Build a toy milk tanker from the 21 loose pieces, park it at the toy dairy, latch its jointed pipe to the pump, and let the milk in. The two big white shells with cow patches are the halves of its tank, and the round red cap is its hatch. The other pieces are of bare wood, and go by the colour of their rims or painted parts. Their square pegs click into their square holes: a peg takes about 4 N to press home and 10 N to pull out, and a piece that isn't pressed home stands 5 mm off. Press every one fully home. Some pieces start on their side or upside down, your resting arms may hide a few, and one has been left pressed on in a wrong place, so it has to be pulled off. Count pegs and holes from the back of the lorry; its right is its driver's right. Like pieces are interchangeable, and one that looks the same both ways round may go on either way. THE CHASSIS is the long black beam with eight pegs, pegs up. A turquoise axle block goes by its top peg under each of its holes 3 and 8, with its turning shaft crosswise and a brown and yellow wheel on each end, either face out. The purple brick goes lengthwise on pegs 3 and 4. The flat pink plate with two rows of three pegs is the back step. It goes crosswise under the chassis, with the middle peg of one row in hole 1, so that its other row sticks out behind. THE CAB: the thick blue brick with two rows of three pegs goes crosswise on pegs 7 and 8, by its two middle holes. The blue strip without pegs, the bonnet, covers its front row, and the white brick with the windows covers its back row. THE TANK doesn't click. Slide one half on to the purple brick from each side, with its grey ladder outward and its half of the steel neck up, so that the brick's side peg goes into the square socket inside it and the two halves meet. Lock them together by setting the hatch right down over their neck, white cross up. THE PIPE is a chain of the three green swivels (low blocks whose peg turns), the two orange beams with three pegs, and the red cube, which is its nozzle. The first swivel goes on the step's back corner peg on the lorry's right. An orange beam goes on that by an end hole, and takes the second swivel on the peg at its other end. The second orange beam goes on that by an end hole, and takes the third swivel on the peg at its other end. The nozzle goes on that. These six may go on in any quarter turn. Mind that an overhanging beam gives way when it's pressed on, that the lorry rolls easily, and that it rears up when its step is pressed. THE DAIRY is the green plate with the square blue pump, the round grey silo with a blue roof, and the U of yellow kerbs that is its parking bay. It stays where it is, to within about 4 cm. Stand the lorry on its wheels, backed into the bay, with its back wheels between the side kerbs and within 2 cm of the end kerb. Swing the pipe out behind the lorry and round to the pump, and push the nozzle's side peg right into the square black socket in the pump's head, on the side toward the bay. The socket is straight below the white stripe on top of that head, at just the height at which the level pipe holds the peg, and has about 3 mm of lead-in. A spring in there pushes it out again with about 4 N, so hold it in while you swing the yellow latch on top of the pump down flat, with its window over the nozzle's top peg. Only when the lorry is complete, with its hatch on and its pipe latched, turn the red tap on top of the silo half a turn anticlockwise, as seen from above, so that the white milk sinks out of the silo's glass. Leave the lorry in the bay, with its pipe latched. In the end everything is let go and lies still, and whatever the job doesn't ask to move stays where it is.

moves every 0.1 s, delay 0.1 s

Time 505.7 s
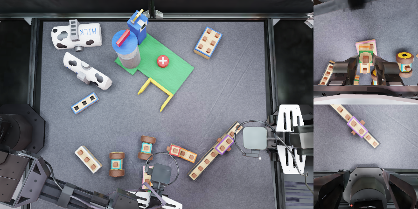C583 R575661246496600501501501400053 L498693202500600501402500520031

R500507502501501497500 L500493500
R500507502501501497500 L500493499
R500507502501501497500 L500493500
R500507502501501497500 L501493500
R500507502501501496500 L500493499
R500507502500501497500 L500493500
R500507502500501497500 L501493500
R500507501501501497500 L501493500
R500507502501502497500 L501492500
R500507502501501497500 L501493500
R500507501501500497500 L501492500
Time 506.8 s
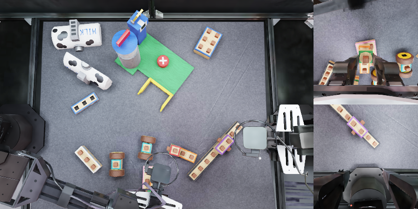C583 R575661246496600501501501400053 L498693202500600501402499520031

R500507501501500497500 L501492499
R501508502501501496500 L501493500
R500507502500501497500 L501493500
R500507501500501497500 L501492499
R500507501501501497500 L501492500
R500507502501501497500 L501492500
R500507502501501497500 L500493499
R500507502501500497500 L502494500
R500507501500500496500 L502496499499500497490
R500507502500500497500 L504497500499500497490
